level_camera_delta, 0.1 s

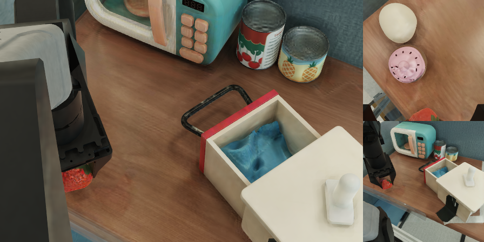R -129 571 297, -14 96 24, 91 3 40, 39. Camera 609, 0 83 55, 100 0 0

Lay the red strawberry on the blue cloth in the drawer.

R506458515510498502496
